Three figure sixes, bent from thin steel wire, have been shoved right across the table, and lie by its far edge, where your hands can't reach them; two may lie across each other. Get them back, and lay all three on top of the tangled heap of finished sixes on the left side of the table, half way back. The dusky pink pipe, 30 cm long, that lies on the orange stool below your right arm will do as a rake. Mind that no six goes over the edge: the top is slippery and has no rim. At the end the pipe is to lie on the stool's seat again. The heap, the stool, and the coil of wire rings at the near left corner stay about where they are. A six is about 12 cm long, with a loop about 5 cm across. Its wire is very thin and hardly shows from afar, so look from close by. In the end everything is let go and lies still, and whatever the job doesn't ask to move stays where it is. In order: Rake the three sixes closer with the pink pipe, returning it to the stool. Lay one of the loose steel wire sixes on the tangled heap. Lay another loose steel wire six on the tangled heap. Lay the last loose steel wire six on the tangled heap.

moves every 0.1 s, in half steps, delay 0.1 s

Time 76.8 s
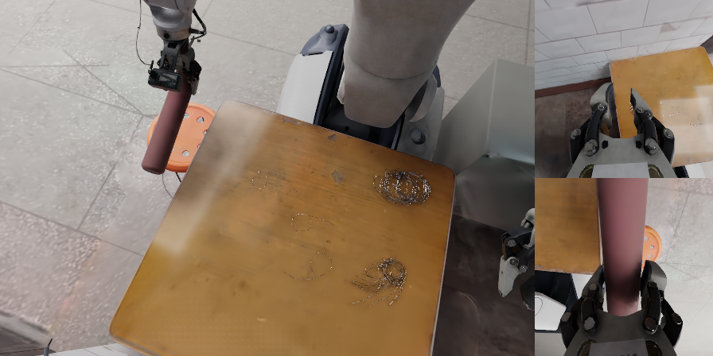C567 R443680389492595469403500526060e457578474 L579615256461558428413501549025e659616343

R434568572495514503490
R444578569495512503490
R465590566496508500490 L492512506504500498500
R475598559496506502490 L486526512509500495500
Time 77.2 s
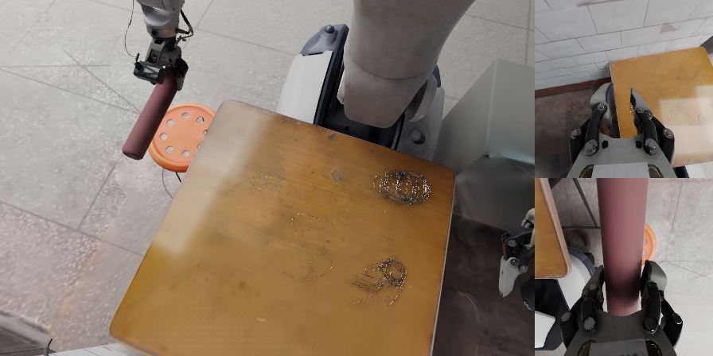C567 R431694403488593465406500534060e458578475 L579615256461558428413501549025e660615342

R491606555496502502490e461522444 L472552524516502491500
R501608549e455532429 L462570531521502489500e485488481
R510610549500498500490 L453586539525504484500e475486475
R511610546498498501490 L453594539528504480500
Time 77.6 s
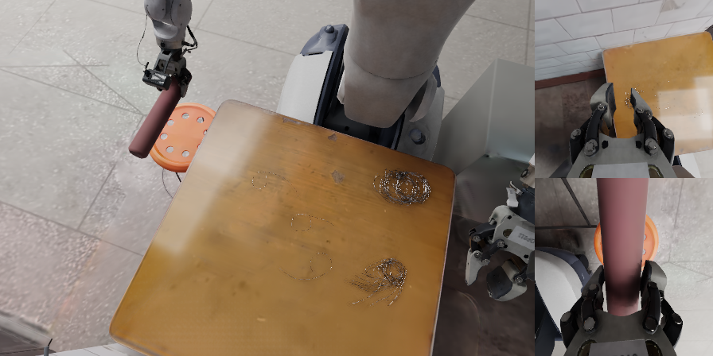C567 R429717413486591462407501536060e450586461 L572628262465571438413501550025e655615339

R511612546499498503490 L448598544529504482500
R510612549499498503490 L448596544529504482500
R511600542 L450596543529502482500e451486472
R512590539 L451596540529502482500e448480471
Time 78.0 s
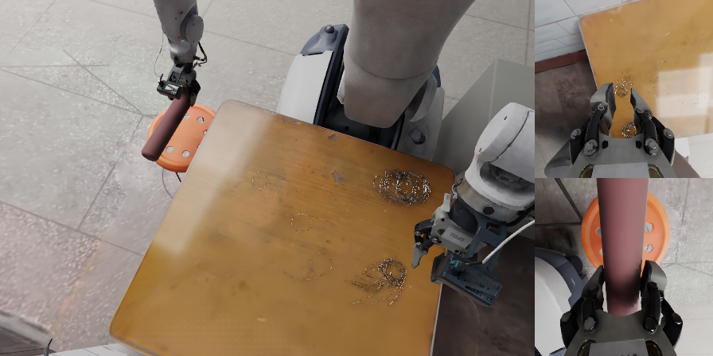C567 R431739421485590460407501537060e447602443 L560648272473586456415500552025e644615335

R507570526 L456596537526504481500
R504554516498496501490e528562492 L454596541527502483500
R497542504e527550499 L452600537524502485500
R497538504 L453602530518502488500e429496495
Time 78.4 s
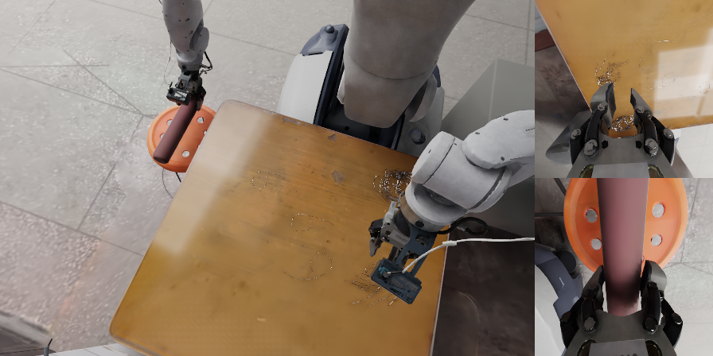C567 R432751425486590460406501535060e452616436 L550667280483595473416500555025e631614332

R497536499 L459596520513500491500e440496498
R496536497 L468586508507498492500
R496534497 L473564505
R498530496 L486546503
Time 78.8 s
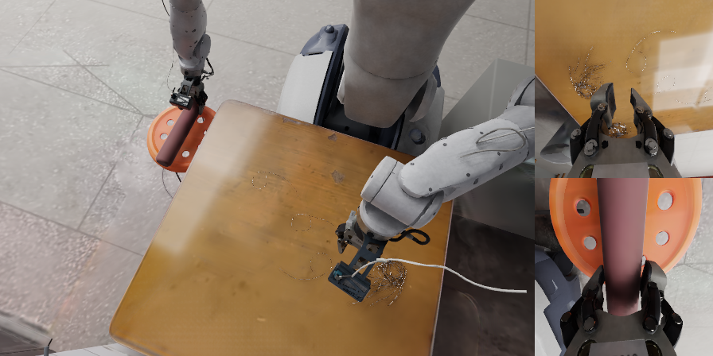C567 R432759425486590460406501535060e457624435 L541684283486597480417500556025e619615333

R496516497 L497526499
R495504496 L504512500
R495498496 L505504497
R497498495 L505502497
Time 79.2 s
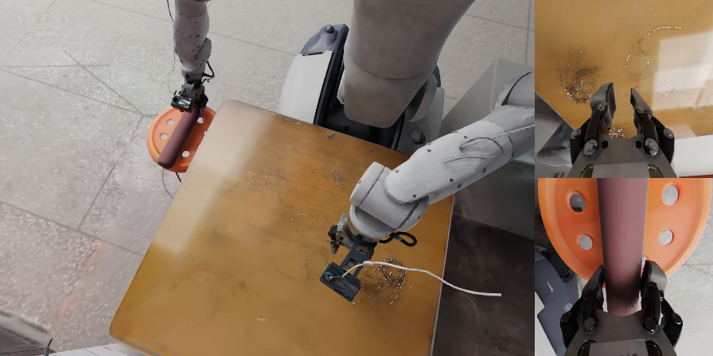C567 R432761425485590460406500535060e460628435 L540687284486597480417500555025e616616334

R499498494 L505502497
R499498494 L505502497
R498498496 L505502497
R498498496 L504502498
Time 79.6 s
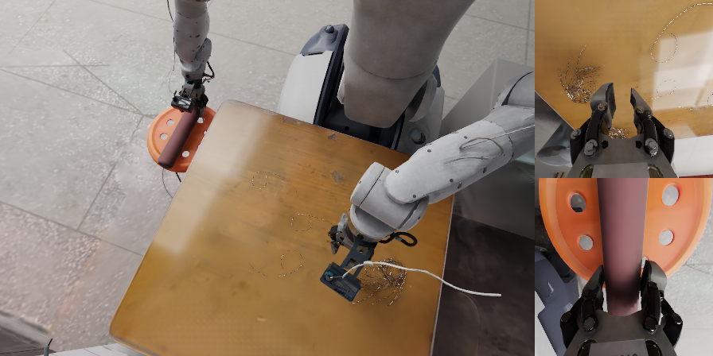C567 R432761425485590460406501535060e460628435 L540687284487597480417500555025e616616334

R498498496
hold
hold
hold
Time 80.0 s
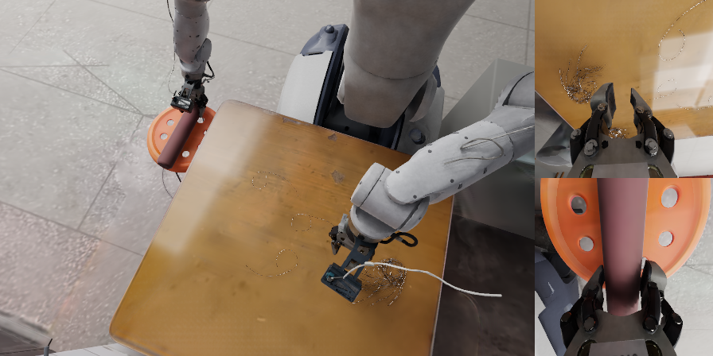C567 R432761425485590459406501535060e460628435 L541687283487597480416500555025e616616334

hold
L496500509
L493500520503502496500
L483500541506504494500
L475498554508506494500
L467496570511506492500
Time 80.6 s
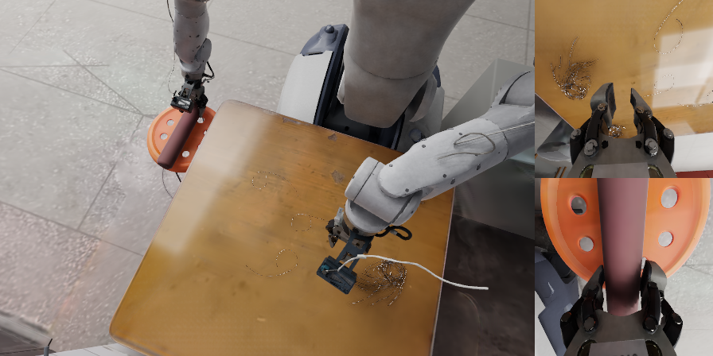C567 R432761425485590459406501535060e460628435 L539687289489598483417500556025e615616335

L463496579513506491500e467484497
L465498573511508492500e468480495
L475498559509508491500
L481498542506504494500
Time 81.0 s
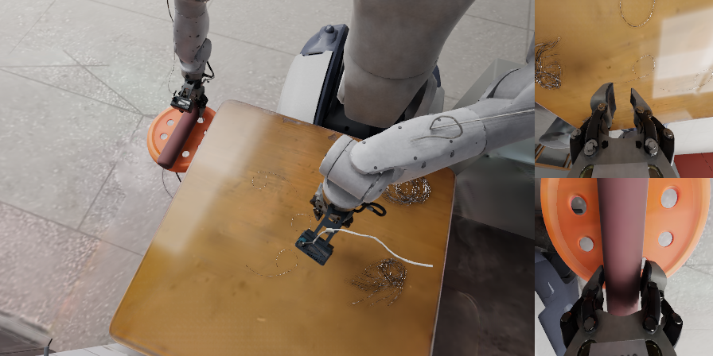C567 R432761425485590459406501535060e460628435 L532687304495600493419500559025e609614335

L486498528505502497500
L494500514
L497498504e496488493
Le500488491
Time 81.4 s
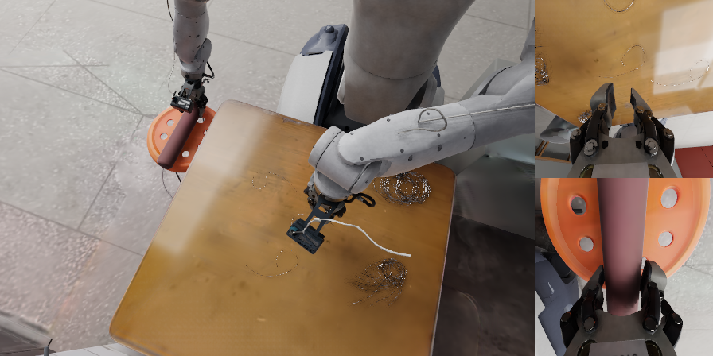C567 R432761425485590459406501535060e460628435 L530687310496600497420499560025e606613335

L501498493
hold
hold
hold
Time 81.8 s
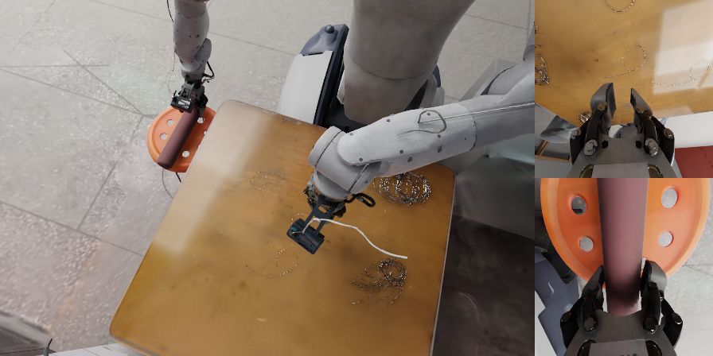C567 R432761425485590459406501535060e460628435 L530687309497600496420500560025e606612335

hold
L498510496498496501500
L494520492498490501500
L491540487500482500500
L487554480500476500500
L492554486500480500500
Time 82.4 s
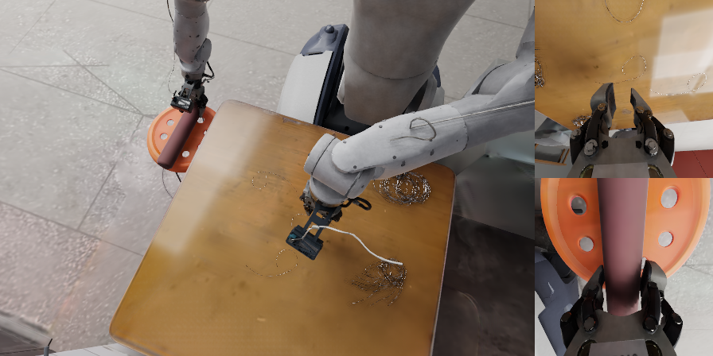C567 R432761425485590459406501535060e460628435 L528692306496600494415500553025e603613337

L495546491500484500500
L498536496500492500500
L500528500
L501520502
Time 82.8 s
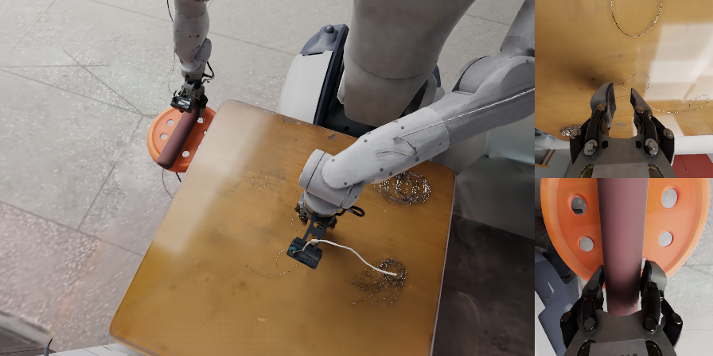C567 R432761425485590459406501535060e460628435 L527701304497600493411500546025e596614341

L502512504
L500508504
L499508503e495492498
L499508503e494492497
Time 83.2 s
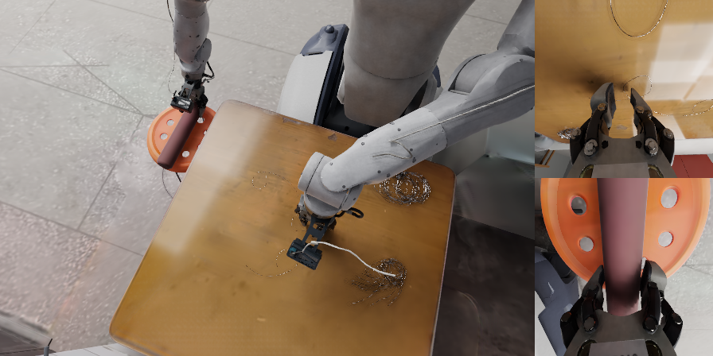C567 R432761425485590459406501535060e460628435 L527703305496600494411500545025e595614342

L503504494
L503504496
L504504498
L504504498
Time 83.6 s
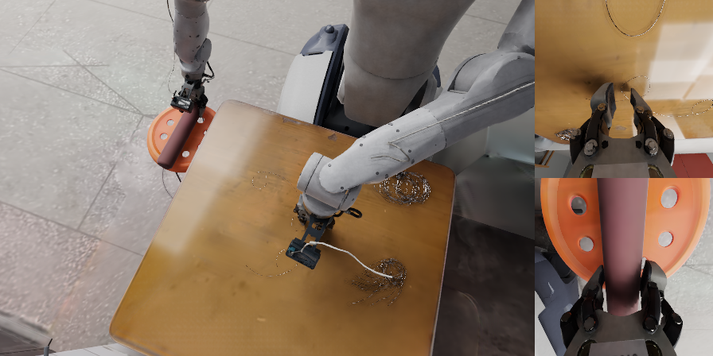C567 R432761425485590459406501535060e460628435 L526703305496600494411500545024e595613342

L504504498
L504504498
L504504498
L504504498
L504504498
L504504498
L504504498
L504504498
L504504498
L504504498
L504504498500498500476
L504504498500498500476
L504502503502500499488
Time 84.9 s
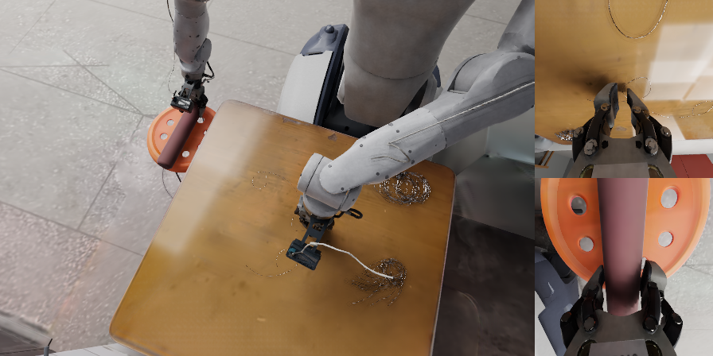C567 R432761425485590459406501535060e460628435 L527703304496600493411500545008e595613342

L501502502
hold
hold
hold
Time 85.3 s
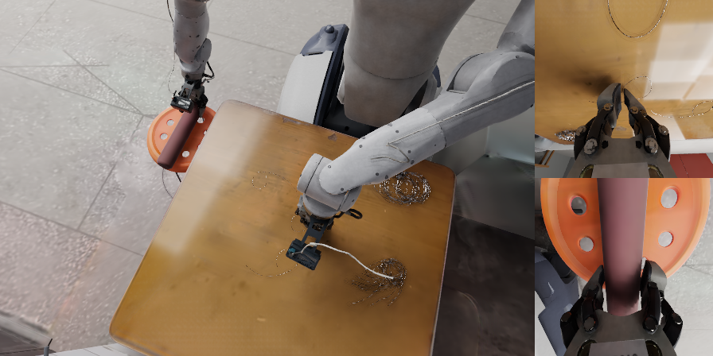C567 R432761425485590459406501535060e460628435 L527703304497600494411500545003e595613342

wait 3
L503490501
L503478501
L503458496
L502444492
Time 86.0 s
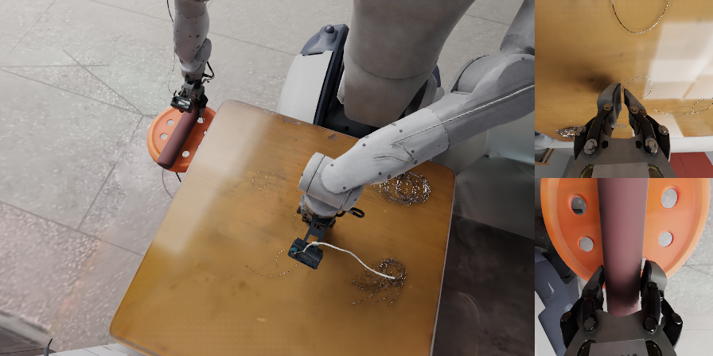C567 R432761425485590459406501535060e460628435 L528701305497600495411500545003e597613340

L504450486
L505462488
L502480492
L497490495
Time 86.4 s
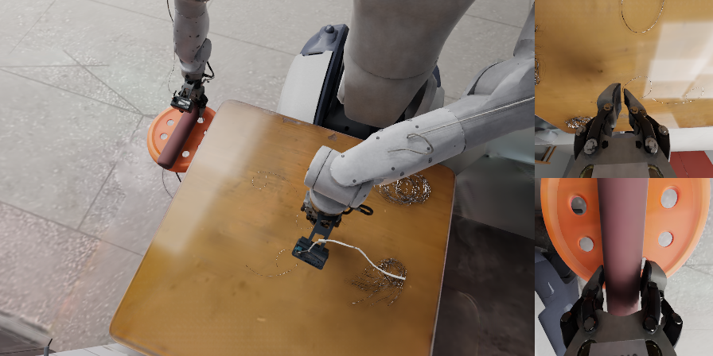C567 R432761425485590459406501535060e460628435 L529693303497600494411500545003e601611337

L497496499
L497496499
L497496499
L497496499
L497496499
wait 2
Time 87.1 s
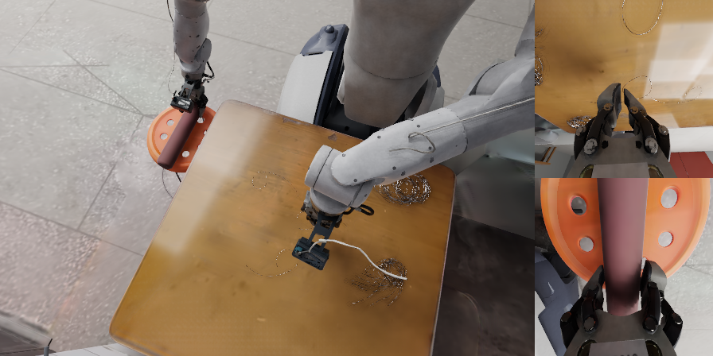C567 R432761425485590459406501535060e460628435 L529692303497600494411500545003e602611336

hold
L509498491500498500499
L518498483500496500499
L539498463500492500499
L551496452500488500499
L569496438500484500499
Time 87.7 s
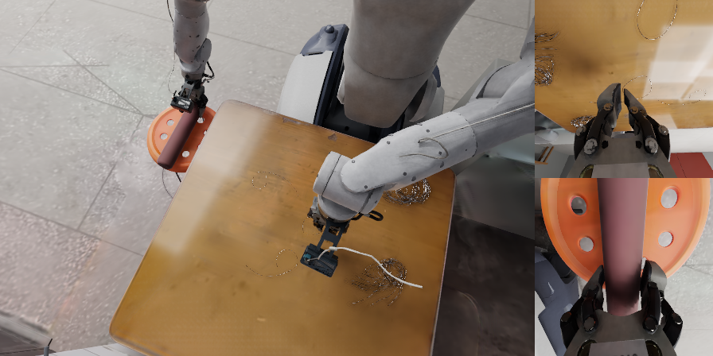C567 R432761425485590459406501535060e460628435 L534692298497600494409500542003e605611334

L577494432500484500499
L584494423500482500499
L584492423500482500499
L580494425500484500499
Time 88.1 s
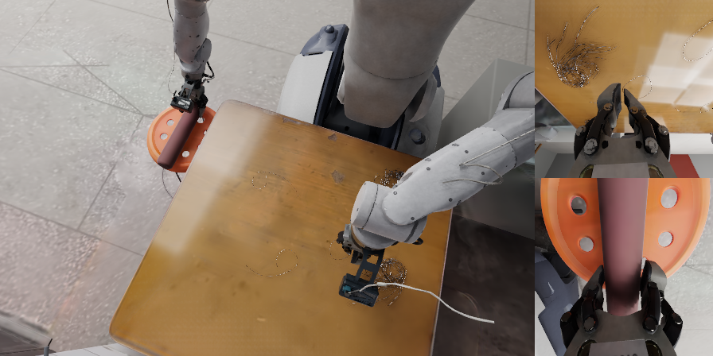C567 R432761425485590459406501535060e460628435 L549691285498600493405501531003e614610331

L578494429498484501499
L561504445499486503499
L547516457501490502499
L526532477502494499499
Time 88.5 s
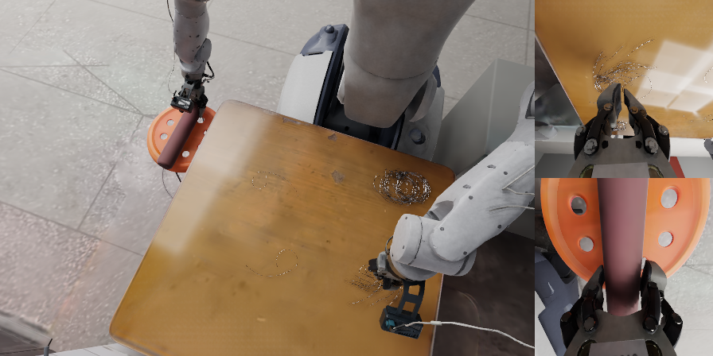C567 R432761425485590459406501535060e460628435 L563691272499600492403500522003e619608329

L514540488
L502538499
L504536503
L502522504
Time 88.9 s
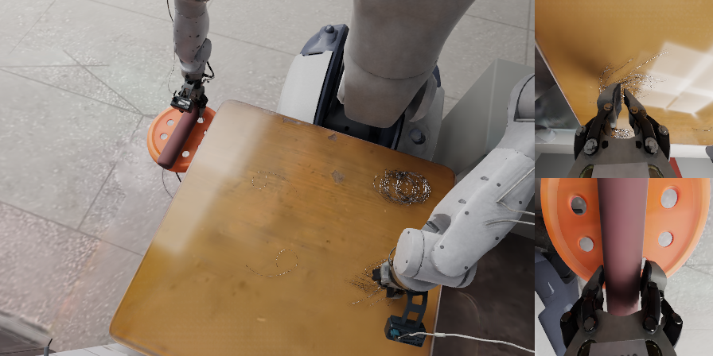C567 R432761425485590459406501535060e460628435 L566698269499600492402501521003e615609330

L502510504
hold
hold
hold
R500488500 L501502502501498502523
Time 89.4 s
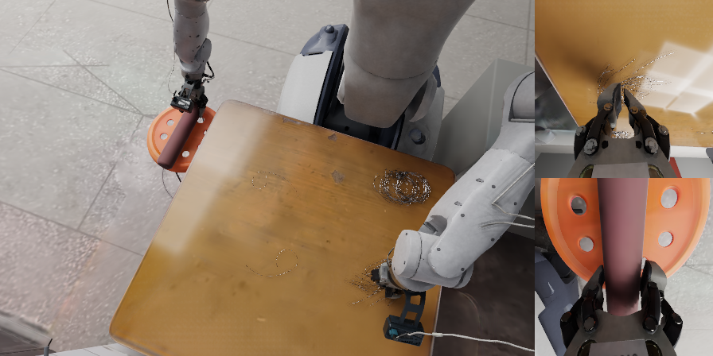C567 R432761425485590459406501535060e460627435 L566699269499600493402501520003e614609330

R500474500 L501502502500498500523
R499452498 L502500499500500500516
R500438496
R498426488502502499490 L502488499
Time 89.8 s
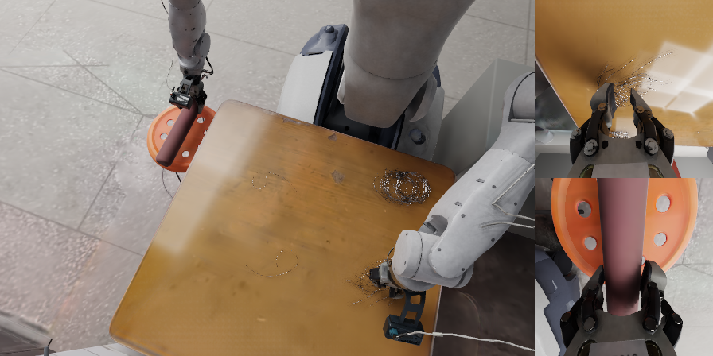C567 R432754425485590459406500535060e454619437 L566700270499600493402500520024e614609330

R499420480504500498490 L502474499
R495406466504500495490 L502454499
R492396459505500497490 L499440498498502501500
R489388449504500498490 L504432500492506502500
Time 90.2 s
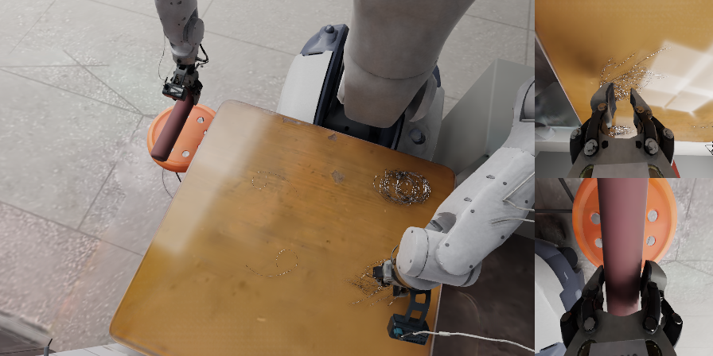C567 R431737423487593465406499533060e447600445 L566694270499600494402500520024e619608329

R490386444503500496490 L510432506488508502500
R488384439503500496490 L521436518482514505500
R486384440504498498490 L528438526479520507500
R494386438504496498490e524450544 L526454523482516505500
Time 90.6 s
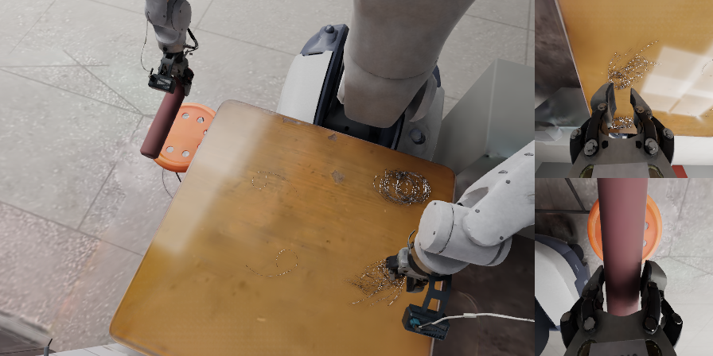C567 R429713415490596472405499531060e451583465 L571678272495598482404500528024e635606328

R500388436504496498490e517456527 L516470517488512504500
R516394437507492496490 L506486511495506503500e529484498
R525398437508492498490 L504496503e513484495
R540406426506490499490
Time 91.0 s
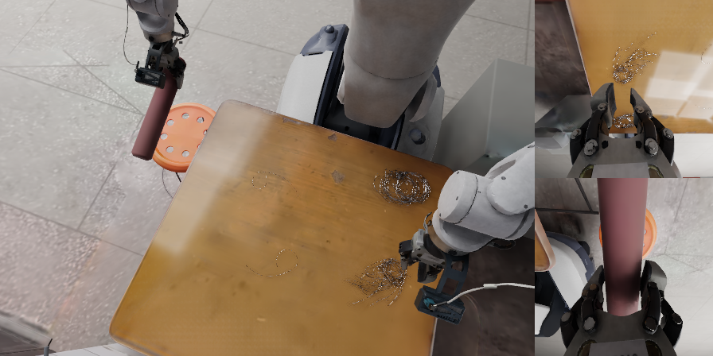C567 R431692404493597478404500528060e455577471 L572675274492597477405500532024e645605328

R549412422504488498490
R564426420504488498490
R570436419504488500490
R586450420505484497490
